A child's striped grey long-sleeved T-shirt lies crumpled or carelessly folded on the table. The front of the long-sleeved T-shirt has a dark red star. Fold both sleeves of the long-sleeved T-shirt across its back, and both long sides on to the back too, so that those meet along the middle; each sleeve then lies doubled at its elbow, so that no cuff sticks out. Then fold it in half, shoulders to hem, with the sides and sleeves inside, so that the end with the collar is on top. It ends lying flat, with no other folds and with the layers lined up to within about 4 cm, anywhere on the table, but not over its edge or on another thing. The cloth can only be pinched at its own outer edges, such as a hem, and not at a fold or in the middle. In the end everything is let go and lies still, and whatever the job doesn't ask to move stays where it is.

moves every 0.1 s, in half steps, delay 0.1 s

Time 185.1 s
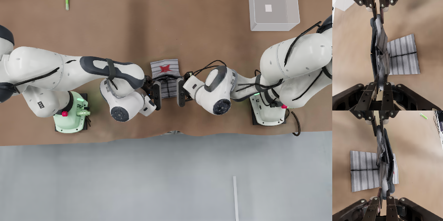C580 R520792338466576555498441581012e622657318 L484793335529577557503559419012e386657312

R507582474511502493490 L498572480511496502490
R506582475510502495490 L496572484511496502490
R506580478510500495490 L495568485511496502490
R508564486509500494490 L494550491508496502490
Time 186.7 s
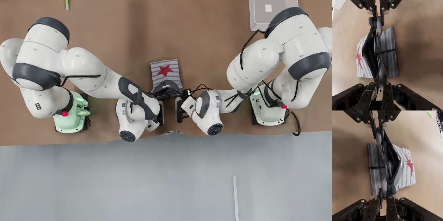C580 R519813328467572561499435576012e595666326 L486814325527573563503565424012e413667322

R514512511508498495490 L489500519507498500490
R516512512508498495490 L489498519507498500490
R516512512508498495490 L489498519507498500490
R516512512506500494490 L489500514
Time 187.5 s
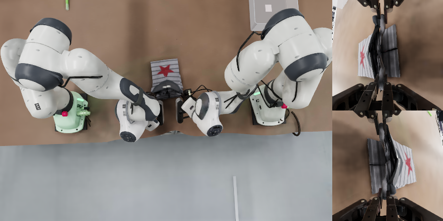C580 R521815329468571563497433574012e593667326 L485815327526571565504567426012e414668322

R503498502 L493498503
R503498502 L496498502
R503498502 L497496501
R502498501 L499496502
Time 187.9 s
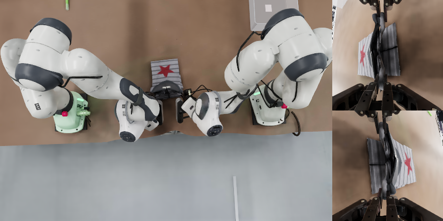C580 R521815329468571563497433574012e593667326 L484815327526571566504567426012e414668322

R503498499 L500496500
R503498499 L500496500
R503498499 L500496500
R503498499 L500496500
R503498499 L500496500
R503498499 L500496500
R503498499 L500496500
R503498499 L500496500
R503498499 L500496500
R503498499 L500496500
R503498499500500500529 L500496500500502500529
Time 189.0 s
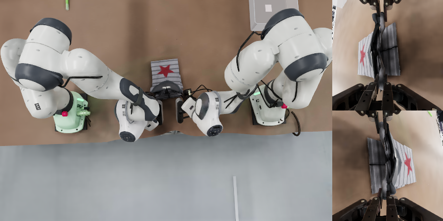C580 R521815329468571563497433574012e593667326 L484815327526571566504567426012e414668322

R503498499500500500529 L500496500500502500529
R503498499500500500529 L500496500500502500529
R502496501500500500517 L500496500500500500517
hold
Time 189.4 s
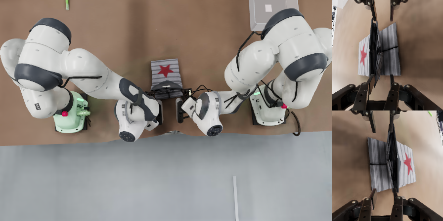C580 R521815329468571563497433574040e593667326 L484814328526570566504567426041e413668321

hold
hold
hold
hold
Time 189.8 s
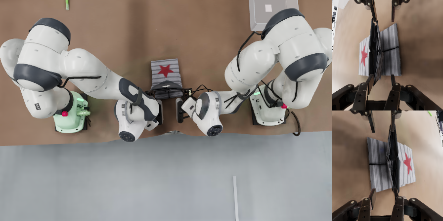C580 R521815329468571563497432574040e593667325 L484814328527570566504568426041e413668321

hold
hold
hold
hold
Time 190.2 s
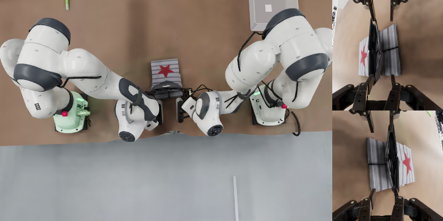C580 R521815330468570563497432574040e594667325 L484814327527571566504567426041e413668321

hold
R519470484486500501500 L482470484486500501500
R539438470472500500500 L464438467472500500500
R553406483462500501500 L447406480462500498500
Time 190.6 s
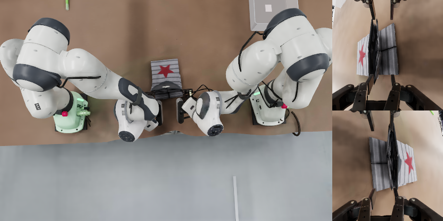C580 R523814325470576558496438579040e600664324 L483814323525576560504561421041e407665319

R558380509458498503500 L440378506459502494500
R562376544458500503500 L433370541459500494500
R566382565458500503500 L430374565460500492500
R565396582458502503500 L430386581459498494500
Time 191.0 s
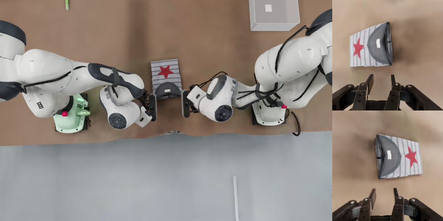C580 R531799326473589537495460592040e626657319 L475799323523589539503539408041e381657311

R567408583455502501500e694508535 L430398581456498495500e295508511
R552438553465500500500e636510545 L447432550467500496500e356510530
R535468523477498500500e584510539 L465462519478502498500e411508531
R524492503489498498500 L480488498487504502500
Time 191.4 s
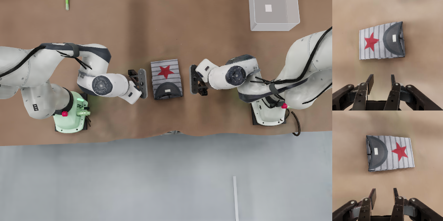C580 R537786337471594520496478597040e648657319 L467786334527593524506523403041e358657308

R515506495 L488502493495502504500
R510510499500500493500 L493506496497502505500
R505508503501502494500 L496506500499500506500
R504508505501502494500 L496506502
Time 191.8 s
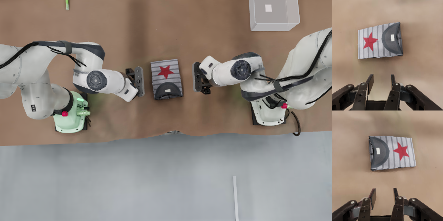C580 R539786336471594519496479598040e653658320 L466786333527594522505521402041e354658309

R502506504 L496506502
R501504503 L498504503
R496502502
R495502501
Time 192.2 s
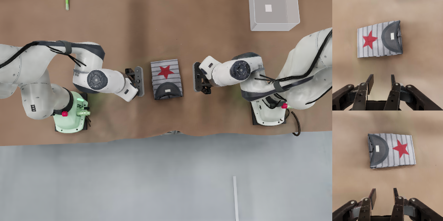C580 R540787336473594520496479598040e653658320 L465786333526594522505521402041e354658310

R493500500 L504500500
R493500500 L507500500
R496502500 L507500500
R496504500 L504500500
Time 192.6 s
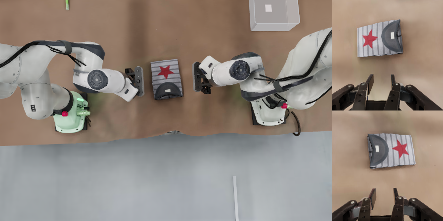C580 R539786336473594520496478598040e652658320 L465786333525594522505521402041e354658310

R498504499 L504502500
L503504499
L503504499
L501504498
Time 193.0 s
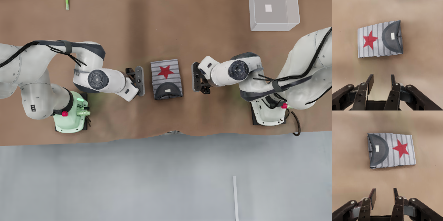C580 R539787336474594520496478598040e651658321 L466786333525594522505521402041e354658310

hold
hold
hold
hold
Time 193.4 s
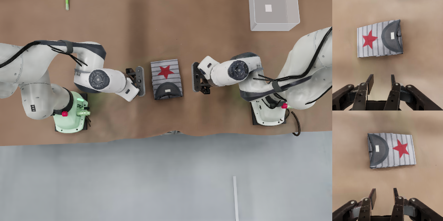C580 R539787336474594520496479598040e651658321 L466787333525594522505521402041e355657310

hold
hold
hold
hold
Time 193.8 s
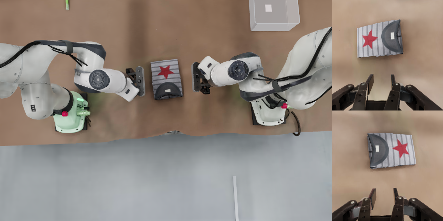C580 R539787336474594520496479598040e651658321 L466787333525594522505521402041e355657310

hold
hold
hold
hold
